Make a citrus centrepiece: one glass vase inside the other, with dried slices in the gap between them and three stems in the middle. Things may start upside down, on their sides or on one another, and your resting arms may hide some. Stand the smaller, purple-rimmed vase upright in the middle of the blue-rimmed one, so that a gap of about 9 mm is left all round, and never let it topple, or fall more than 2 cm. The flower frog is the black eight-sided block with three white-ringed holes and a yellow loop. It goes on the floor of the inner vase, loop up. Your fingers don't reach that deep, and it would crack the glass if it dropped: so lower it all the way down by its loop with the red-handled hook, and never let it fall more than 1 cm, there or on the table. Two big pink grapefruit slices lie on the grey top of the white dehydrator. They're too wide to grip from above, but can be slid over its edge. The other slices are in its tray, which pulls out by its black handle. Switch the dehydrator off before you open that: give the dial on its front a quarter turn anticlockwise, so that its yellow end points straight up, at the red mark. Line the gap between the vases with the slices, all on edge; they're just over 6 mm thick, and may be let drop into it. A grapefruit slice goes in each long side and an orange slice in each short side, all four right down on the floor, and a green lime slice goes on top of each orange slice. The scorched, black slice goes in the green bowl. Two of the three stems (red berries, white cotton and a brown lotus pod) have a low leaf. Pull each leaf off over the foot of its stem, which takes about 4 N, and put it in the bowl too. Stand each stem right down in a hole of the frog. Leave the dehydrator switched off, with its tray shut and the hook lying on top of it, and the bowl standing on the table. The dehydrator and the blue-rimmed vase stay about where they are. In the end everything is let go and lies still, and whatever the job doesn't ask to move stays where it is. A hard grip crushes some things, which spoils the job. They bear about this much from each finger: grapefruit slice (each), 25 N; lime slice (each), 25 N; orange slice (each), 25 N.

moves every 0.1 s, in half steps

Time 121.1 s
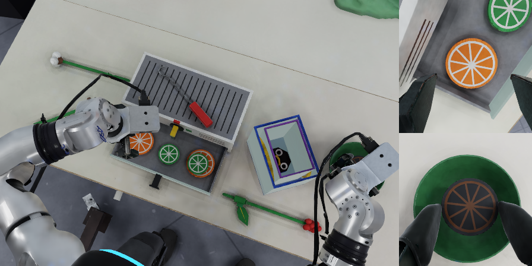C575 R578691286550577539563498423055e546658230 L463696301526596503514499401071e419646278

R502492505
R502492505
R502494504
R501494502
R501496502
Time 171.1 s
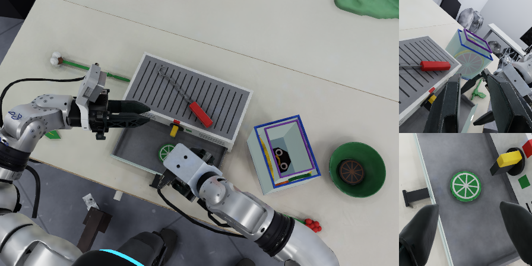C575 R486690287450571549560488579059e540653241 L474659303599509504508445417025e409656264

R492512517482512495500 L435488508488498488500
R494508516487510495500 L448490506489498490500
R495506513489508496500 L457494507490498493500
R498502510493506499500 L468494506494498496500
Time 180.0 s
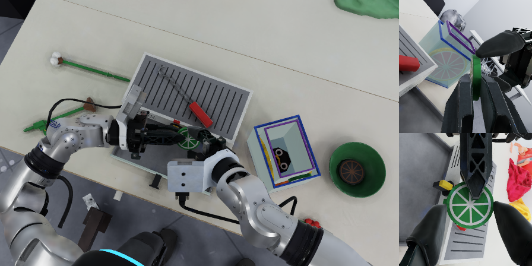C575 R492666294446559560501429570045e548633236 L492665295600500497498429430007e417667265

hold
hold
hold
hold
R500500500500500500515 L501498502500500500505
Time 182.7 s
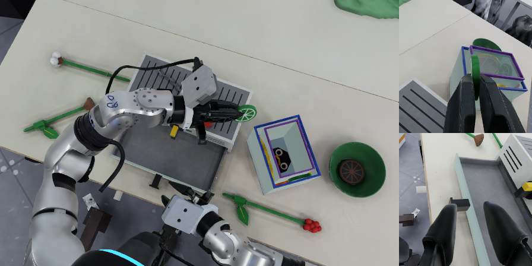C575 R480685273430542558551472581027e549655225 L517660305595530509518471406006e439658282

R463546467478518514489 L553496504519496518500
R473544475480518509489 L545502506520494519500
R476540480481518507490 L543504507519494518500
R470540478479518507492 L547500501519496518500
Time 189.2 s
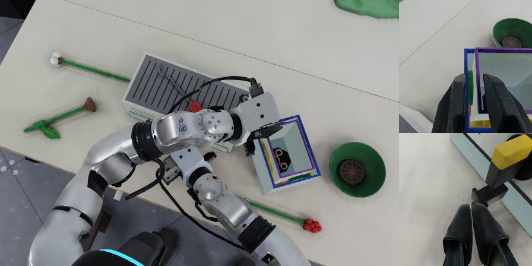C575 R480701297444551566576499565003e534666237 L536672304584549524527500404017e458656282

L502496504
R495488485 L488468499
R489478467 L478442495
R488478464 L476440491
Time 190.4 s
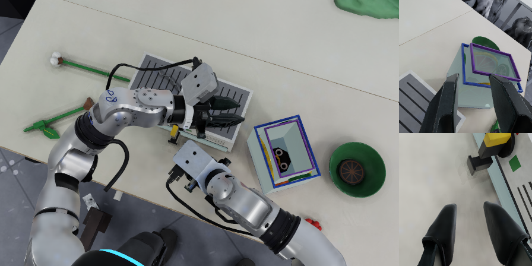C575 R492692288455576547561488579027e543649240 L515660305595531508520462410029e439659282

R547520439463478467500 L433476502464504470500
R552518441463480467500 L433476502464504470500
R555520442463482467500 L431478503464504470500
R557520443464484464500 L428480507464504470500
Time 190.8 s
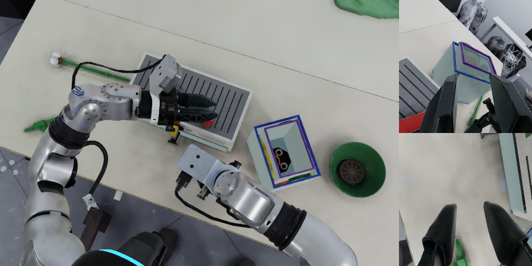C575 R500691281466589530549490587027e543641242 L504657305599516501510441420029e430661279

R556520446465484463500 L428482507465504472500
R560520448467486462500 L428482507465504472500
R545520459475492474500 L451486503476504480500
R542520463476494476500 L455488503478502481500
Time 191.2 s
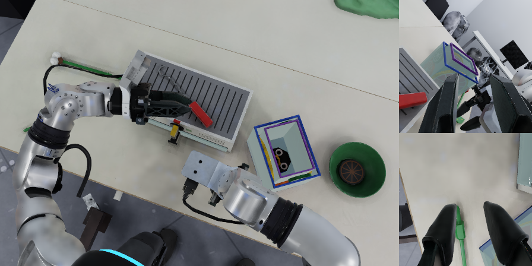C575 R506691277479596518540491591027e542635244 L494655306600504498501428431029e425661276

R539520465476494476500 L455490503479502483500
R541516466475492474500 L452494505477502484500
R530518469479496483500 L466494502484502490500
R527516472483498486500 L472496502487502491500
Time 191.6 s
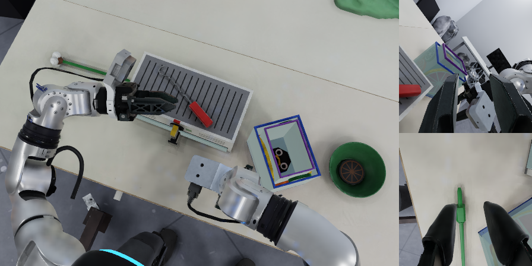C575 R511692274490599510534494594027e540631246 L487653306600494496493421439029e422661274

R523516474483500486500 L474496501487502491500e498508495
R524514476484498485500 L473498504487500491500e499508494
R522516477483500486500 L475500503489500494500
R522514477485500487500 L475502503489500496500
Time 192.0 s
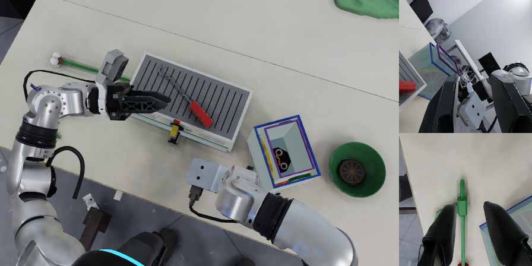C575 R513693273495600506531496595027e539630247 L484652306599488496488418444029e422662273

R523514478485500487500 L477502502489500496500
R523512478485500487500 L477502502489500494500
R519512478486500489500 L481502502491500495500
R518512481488502492500 L487500501495500498500
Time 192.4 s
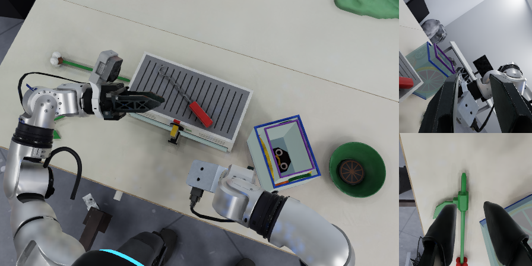C575 R514693272500600503529497596027e538630247 L481652306599485496485416448029e421662273

R514510483489504496500e498494501 L492502502
R512510483489504496500 L494502501
R511510482490504498500 L494502501
R511512480490506498500 L494502501
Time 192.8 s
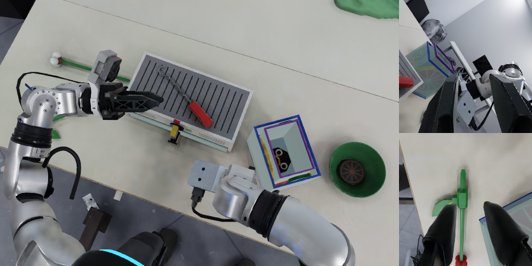C575 R515693272501600503529497596027e537629248 L481652306599485496485416448029e421661273

R509508485492504497500 L496502500
R507504490495502498500
R502502495
hold
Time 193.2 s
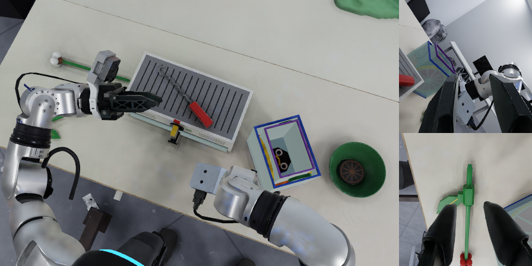C575 R516694270502600499530500595027e538629248 L480652307599485496486415449029e420661273

hold
hold
R500518500
R500536500
R499550503
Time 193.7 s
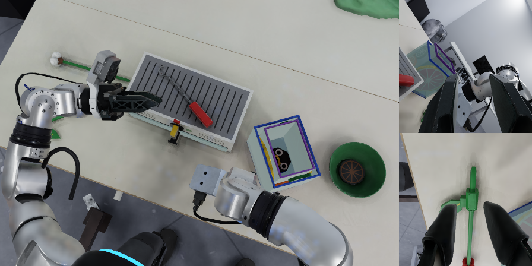C575 R516697269502600498531502595027e538631248 L480652306599485496486415449029e420661273

R500550504
R502536508
R502522505
R500510504
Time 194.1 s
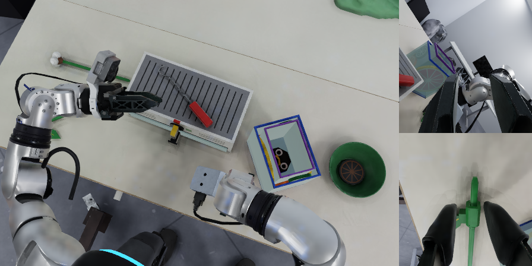C575 R516704269502600498531501595027e537636249 L480652306599485496486415449029e420661273

R501506502
R499504503502500499473
R501502502500500500473
R500502500500500500486
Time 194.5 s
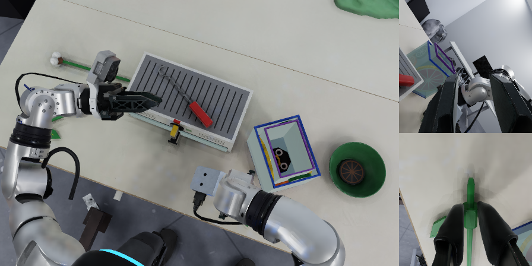C575 R516704270502600498531501595014e537636249 L480652306599485496486415449029e420661273

R500502500500500500487
R500502500502498499487
R500502500500498500487
R500478500
R500456500
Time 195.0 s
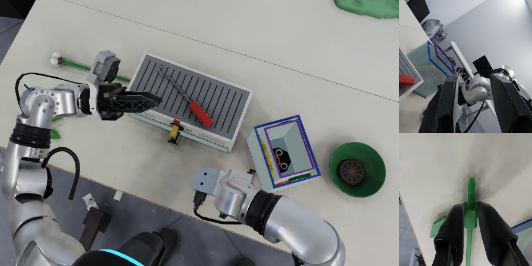C575 R516703270503600499530500595013e537635248 L480652306599485496486415449029e420661273

R499438498
R496434495
R498456495
R497480493
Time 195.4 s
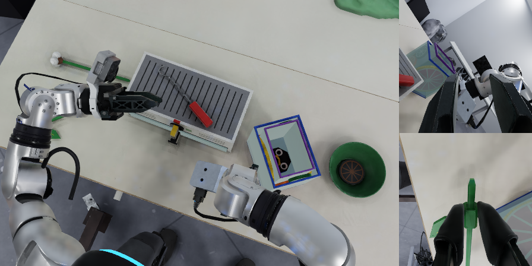C575 R516694271503600500530499595013e537628248 L480652306599485496486415449029e420661273

R498494495
R498496496
R499496498
R499496498
R500496500
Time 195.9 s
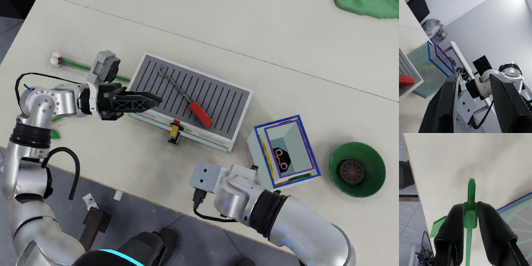C575 R516694270502600499530500595013e538628248 L480652306599485496486415449029e420661273

hold
hold
hold
hold
R496472491511494504490
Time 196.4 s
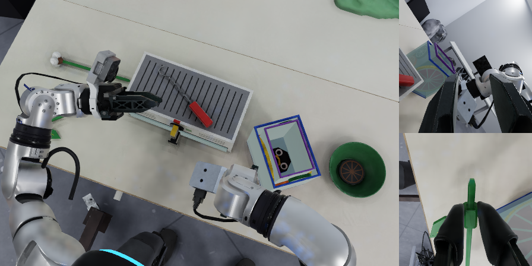C575 R516693270502600499530500595013e538627247 L480652306599485496486415449029e420661273

R493444481519490509490
R491428476522484510490
R487424477522476510490
R491422480523472507490
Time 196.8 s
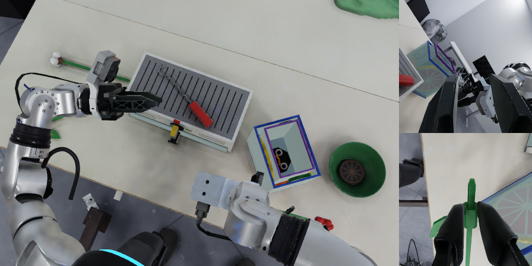C575 R516680267497599513523488597013e543621239 L480652306599485496486415449029e420661273

R493438484519476507490
R493446490517470503490
R498444501520462500490
R504442509522458494490
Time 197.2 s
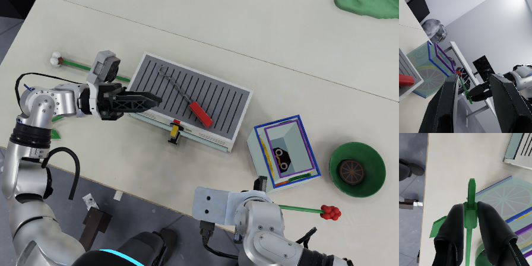C575 R516668265491597524506477597013e547614228 L480652306599485496486415449029e420661273

R504452509520456491490
R503462512517456490490
R505466511519456489490
R501476513517454490490
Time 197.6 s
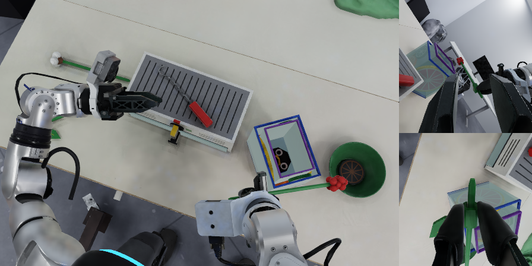C575 R517661267488594533481466592013e549613220 L480652306599485496486415449029e420661273

R500482515516454493490
R496492515514452492490
R498496514514454492490
R495502513514454492490
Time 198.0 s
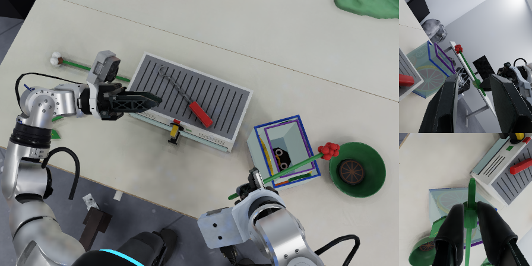C575 R516659269482591537456459580013e550615216 L480652306599485496486415449029e420661273

R495506513514456492490
R493510514513456490490
R493512514512456488490
R493514514512456488490
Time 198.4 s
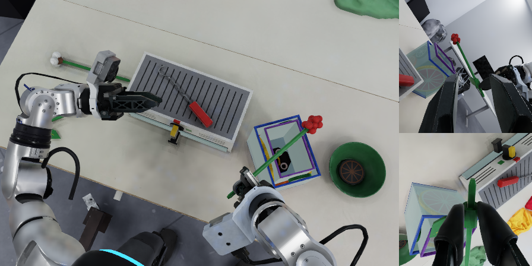C575 R514659272477589539435456562013e551616216 L480652306599485496486415449029e420661273

R492516512514456487490
R491520513514456487490
R491522513514456487490
R491522513513456485490
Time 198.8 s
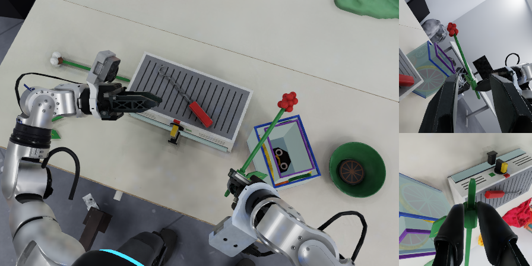C575 R512661274473587541420456541013e551617218 L480652306599485496486415449029e420661273

R492522510515458484490
R490524511515458484490
R492526510515458484490
R490526511515458484490 L520504500
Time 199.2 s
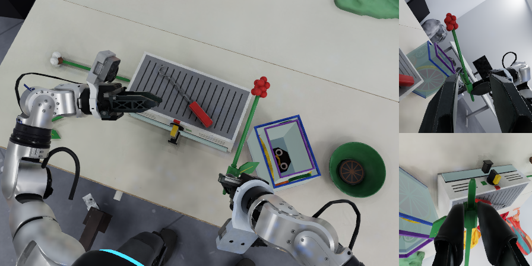C575 R510664276470586542409461515013e551619221 L480652306599485496486415449029e420661273

R490524511517460485490e504522518 L539508500
R493516508511474491490e503520512 L537504499
R493512508513476490490 L536504497
R492508510514476492490 L534506498
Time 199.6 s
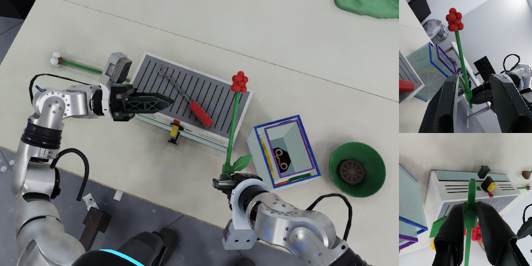C575 R509668277468584543406467493013e551622223 L486654306599486497486415449029e424664273

R492514506511474491490 L538504496e533520505
R495510504506482495490 L525502497e525516502
R495508504506486495490 L520504500
R495510504505488496490 L516504501
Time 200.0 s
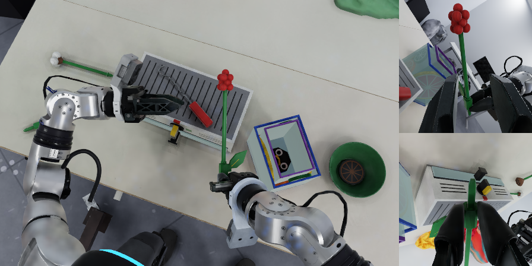C575 R508669278466583544406471483013e551622224 L490654306599485497486415449029e427666274

R495510502506486495490 L522502499
R495510502505486496490 L523504498
R495510502505488496490 L522504496
R495510502505488496490 L522504496
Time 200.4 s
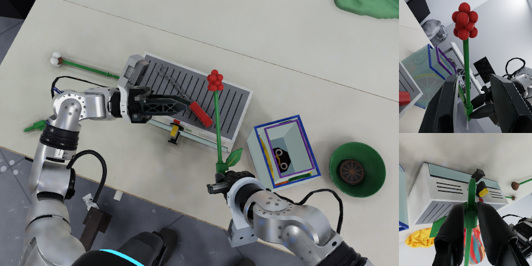C575 R507670279465582545407475474013e551623225 L493655306599485497486415449029e429667274

R496508502505490496490 L518502496
R496506502501494497490 L514500498
R497506499 L508500498
R497504499 L507500497
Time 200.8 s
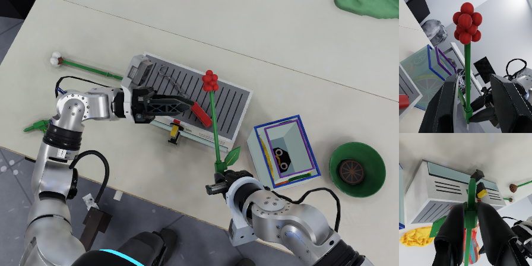C575 R506670279465582545407477470013e551623226 L495655306599485497486415449029e430667274

L505502498
L505500498
L505500498
hold
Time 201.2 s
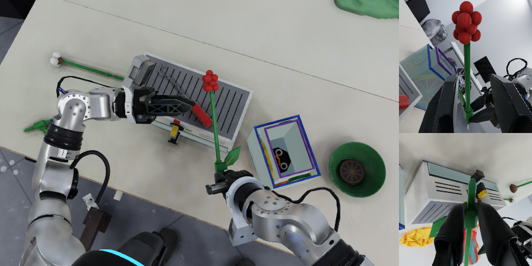C575 R506671279465582545407477471013e551623226 L495655306599486496486415449029e431667274

hold
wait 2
L516502501496500500500
L531506501491500500500
L545502502492500497500
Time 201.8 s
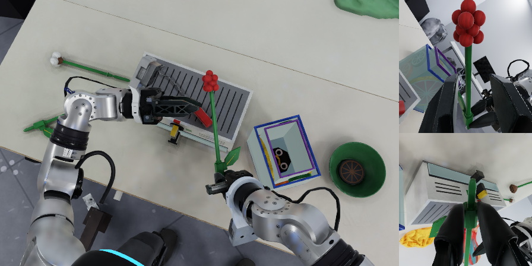C575 R506671279465583544407477471013e551624226 L499655306599485496485414451029e433668275

L548498500495500498500
L538496500
L522500501
L508502503
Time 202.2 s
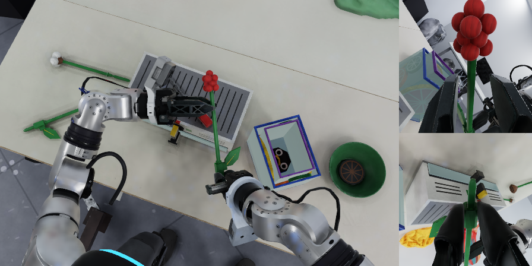C575 R506671279465583544407477471013e551624226 L505655305599485496485414451029e437669276

hold
L501500502498500501470
L500500500498500501470
L500500500497500499483
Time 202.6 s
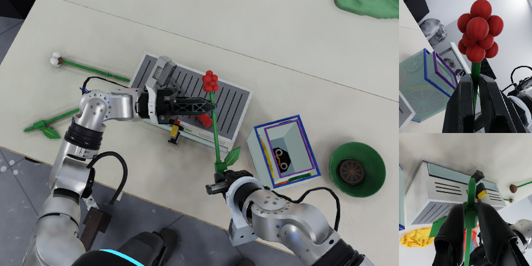C575 R506671279465583544407477471013e551624226 L505655306599486497486414451007e437668276

L499500498499500498494
L499500498499500498494
L500500500499500498494
R501504493 L499494507
R502508486 L498490514
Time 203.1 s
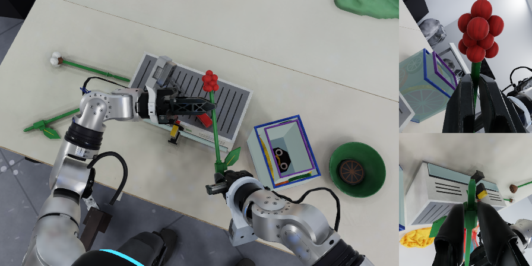C575 R506671279465583544407477471013e551624226 L505655306599485497485413452007e438668276

R505522463 L494478536
R510534440 L491468557
R511542433496496495490 L488468565502494499494
R504534447497496497490 L489480549
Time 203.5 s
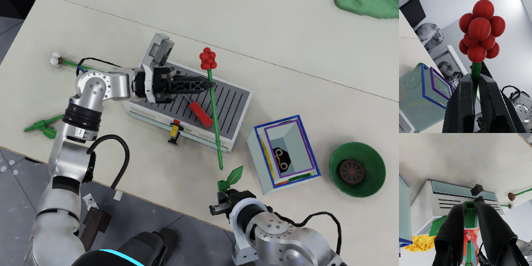C575 R508675271465582544407476471013e553624219 L504648314598483496483414451007e440660282

R519490474491506491490 L517488514513498509494
R539462480480516481490 L537470494530496513494
R557448485473524479490 L549460478540494515494
R563452489471526485490 L551454472541496512494
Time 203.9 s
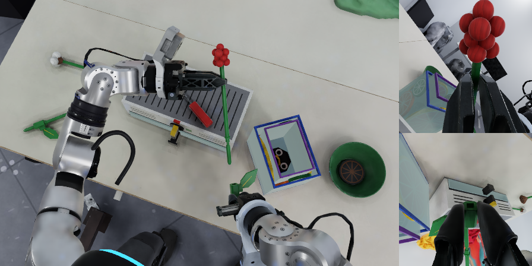C575 R515668269478589541403486480013e552620217 L510645313600491496490421439007e443657283

R560460492475526489490 L541456475534496507494
R565472499479526497490 L543458474534496507494
R572480502482526499490 L546462470532496507494
R578482508485528500490 L547460468534496507494
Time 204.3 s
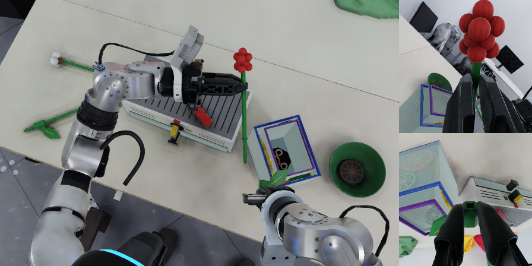C575 R527663270488593534401489496013e551618217 L518638308600496496494434425007e447656284

R582486511491530504490 L547464468533494509494
R583492513494532507490 L547466468533494509494
R581496513497532508490 L547468468533494509494
R586502515502534508490 L549472467535492510494
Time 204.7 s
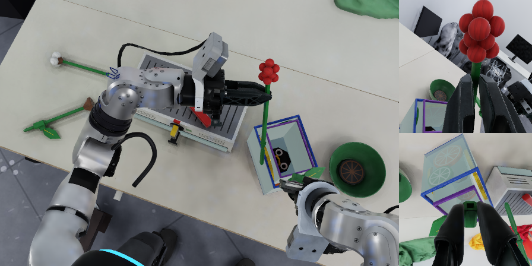C575 R538661272490594534402485512013e551618216 L525633302600500497497446416007e452654284

R585508518506534508490 L550474466537490509494
R574506517507530506490 L544478471533492509494
R573508519511530506490 L542482472535490508494
R574518521512532508490 L544486471537490509494
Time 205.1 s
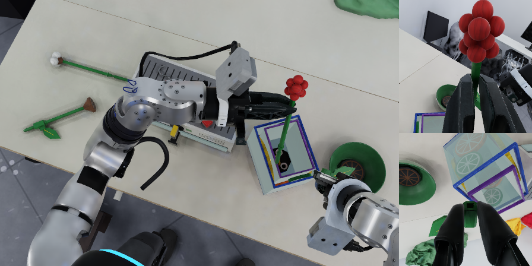C575 R552663275492592539408479531013e552620217 L534629295600507501503466406007e458650284

R565520521511530506490 L538488474532490507494
R560526525513530505490e507526506 L535494480532490507494
R555538528514530507490e508532507 L535498480534490507494
R553538529513528505490 L533498481533490505494
